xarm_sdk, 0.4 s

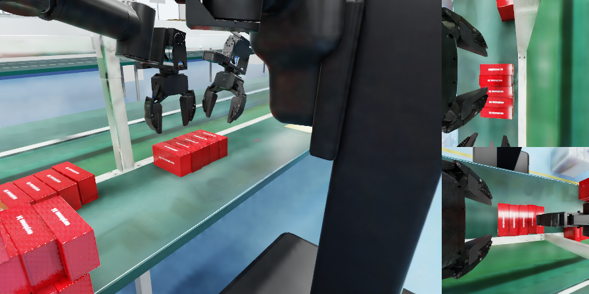R 308 -87 97, 0 40 -92, 100 0 0, 82. L 307 101 110, 0 0 -100, 0 -100 0, 82. Camera -286 584 375, 60 -70 -38, -76 -65 1
right.set_servo_cartesian([307.5, -87.3, 96.7, 179.8, -23.8, 90.0])
right.set_gripper_position(842)
left.set_servo_cartesian([306.6, 100.5, 110.4, 179.8, 0.2, 0.1])
left.set_gripper_position(850)

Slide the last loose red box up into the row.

right.set_servo_cartesian([307.1, -88.6, 114.0, 179.8, -23.6, 89.9])
right.set_gripper_position(850)
left.set_servo_cartesian([306.4, 100.4, 110.4, 179.8, 0.2, 0.1])
left.set_gripper_position(848)
